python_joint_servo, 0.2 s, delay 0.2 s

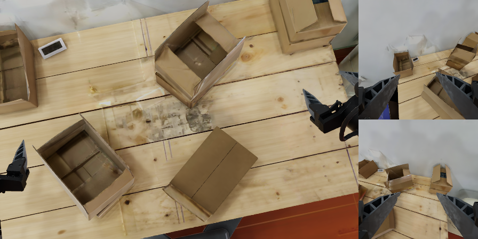R joints 13 27 -46 -133 67 15 -7, 349 -297 288, 78 22 -59, 26 -97 -2, 78. L joints 161 -30 -131 -132 -64 19 7, 352 304 283, 78 -20 -59, -24 -97 1, 78. Camera 147 19 1071, 23 -5 -97, -20 -98 0
right.servo_j([0.227, 0.479, -0.806, -2.316, 1.166, 0.262, -0.129])
right.gripper.move(0.078)
left.servo_j([2.814, -0.528, -2.278, -2.308, -1.117, 0.339, 0.114])
left.gripper.move(0.078)

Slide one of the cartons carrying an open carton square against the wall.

right.servo_j([0.261, 0.390, -0.893, -2.269, 1.183, 0.207, -0.187])
left.servo_j([2.858, -0.552, -2.214, -2.358, -1.029, 0.264, 0.126])
